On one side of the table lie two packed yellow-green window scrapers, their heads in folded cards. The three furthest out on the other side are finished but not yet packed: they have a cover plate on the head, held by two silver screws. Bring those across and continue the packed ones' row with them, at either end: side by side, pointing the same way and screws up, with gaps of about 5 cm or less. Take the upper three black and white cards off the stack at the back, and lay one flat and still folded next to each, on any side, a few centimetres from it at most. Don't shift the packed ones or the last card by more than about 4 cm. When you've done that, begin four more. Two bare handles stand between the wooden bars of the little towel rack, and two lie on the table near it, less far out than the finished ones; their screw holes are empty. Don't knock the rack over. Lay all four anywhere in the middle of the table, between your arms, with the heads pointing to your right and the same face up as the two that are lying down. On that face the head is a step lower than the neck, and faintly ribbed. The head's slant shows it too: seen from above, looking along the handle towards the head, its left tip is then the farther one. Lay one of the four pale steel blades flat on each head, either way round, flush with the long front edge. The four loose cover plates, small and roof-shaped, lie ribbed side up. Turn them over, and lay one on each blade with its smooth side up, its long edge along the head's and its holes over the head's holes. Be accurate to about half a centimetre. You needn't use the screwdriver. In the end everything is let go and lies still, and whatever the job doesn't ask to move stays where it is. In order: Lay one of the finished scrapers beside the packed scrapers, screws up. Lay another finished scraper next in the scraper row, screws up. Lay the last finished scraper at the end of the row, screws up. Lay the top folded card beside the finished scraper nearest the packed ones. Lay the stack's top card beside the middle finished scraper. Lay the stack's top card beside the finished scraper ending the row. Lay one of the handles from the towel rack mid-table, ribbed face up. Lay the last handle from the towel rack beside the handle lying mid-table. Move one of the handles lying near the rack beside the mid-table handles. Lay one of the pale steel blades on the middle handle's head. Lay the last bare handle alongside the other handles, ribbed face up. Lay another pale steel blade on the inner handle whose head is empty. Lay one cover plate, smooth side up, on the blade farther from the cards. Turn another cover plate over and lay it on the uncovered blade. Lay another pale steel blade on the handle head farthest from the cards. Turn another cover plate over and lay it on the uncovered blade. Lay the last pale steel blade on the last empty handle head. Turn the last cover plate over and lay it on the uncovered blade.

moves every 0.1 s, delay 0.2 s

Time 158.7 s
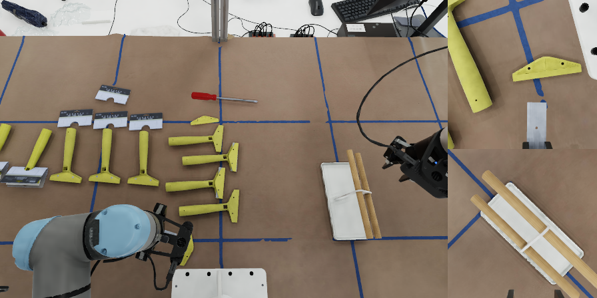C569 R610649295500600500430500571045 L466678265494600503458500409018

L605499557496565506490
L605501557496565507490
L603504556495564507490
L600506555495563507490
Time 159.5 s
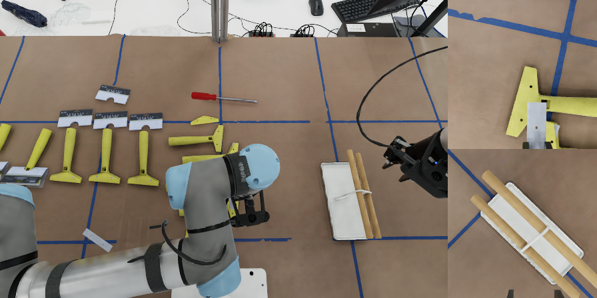C569 R610649295500600500430500571045 L514680291488599505401488492018

L516502508499510501490
L508501504500505501490
L504500502
L502500501
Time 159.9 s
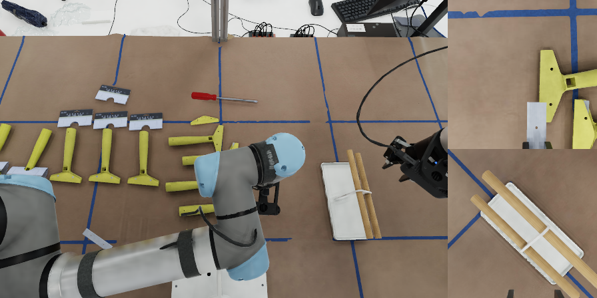C569 R610649295500600500430500571045 L520681295487599506401487507018

hold
hold
hold
hold
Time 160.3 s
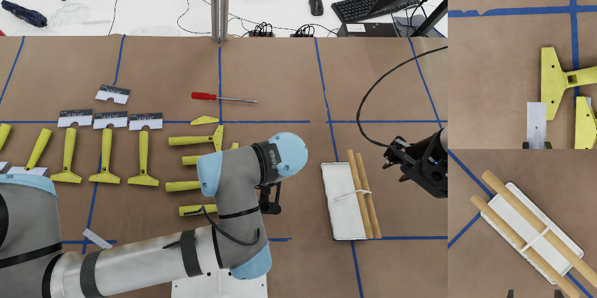C569 R610649295500600500430500571045 L521681295487599506401486508018

hold
R490503505500501500500 L496504490
R481505511500503500500 L491508482
R462511523500506500500 L483515468
R445517533500509500500 L476522456
R429521542500512500500 L475526456
R418525548500514500500 L477528460
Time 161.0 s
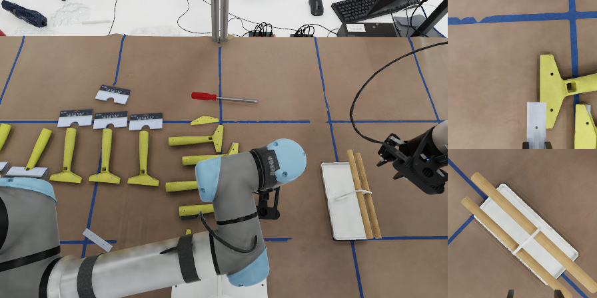C569 R606650298500600500431500573045 L520682291487599506401486508018

R411526552500515500500 L483526472
R407527554500515500500 L488524483
R405527555500516500500 L492519491
R404527556500516500500 L495515496
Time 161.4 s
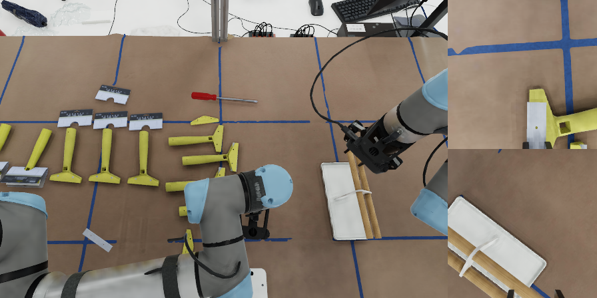C569 R588655309500600500440500580045 L514689282486599506401486508018

R404527556499516500500 L496511499
R404528556499516500500 L497507500
R403528555499516500504 L497505500
R403528555500516500500 L498503500
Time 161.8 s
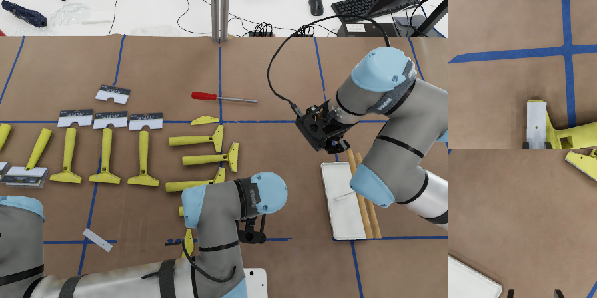C569 R565662323500600500451500587045 L513692280487599506401486508018

R403528555500516500500 L498502500500500500514
R403528555500516500500 L498501500500500500508
R403528555500516500500 L499501500500500500508
R404529555500515500500 L499501500500500500508
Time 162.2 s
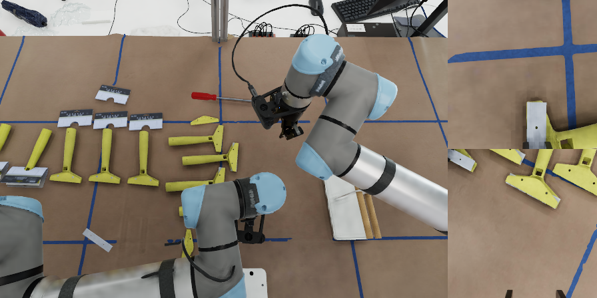C569 R539670338500600500465500594048 L513693280487599506401486508018

R407530553500515500500 L499490500500500499505
R410530552500515500500 L499479500
R423527543500513500500 L491464498500496499500
R436523535500511500500 L482452498500492498500
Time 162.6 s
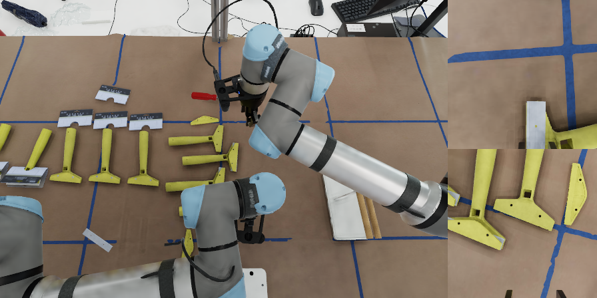C569 R517677351500600500477500597048 L513692280487599506401486508026

R456516523500507500500 L457457496501485497504
R472510513500504500500 L434464493501479497505
R484506506 L414476490501475496507
R492503502 L401484488501472496507
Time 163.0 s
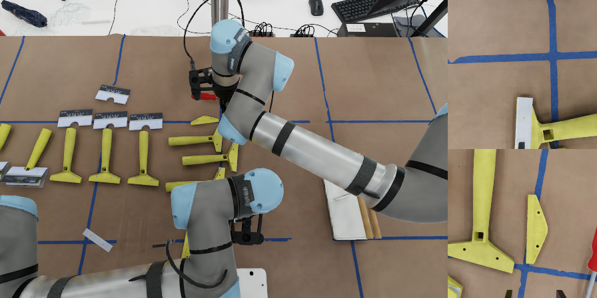C569 R503682360500600500485500599048 L507682279488599505401488501025

R495502500 L394490487501471495507
R497501499 L391492487501470495506
R497501499 L390493487501470495507
R498501498 L389494486501470495506
